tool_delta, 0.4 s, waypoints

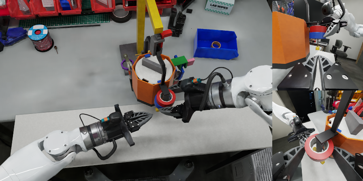R 86 679 297, -79 60 15, 28 13 95, 58. L 47 740 270, 92 4 39, 39 -12 -91, 0. Camera 899, 0 90 44, 100 0 0

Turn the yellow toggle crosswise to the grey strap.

R487502505500500499460 L500497479501498500500
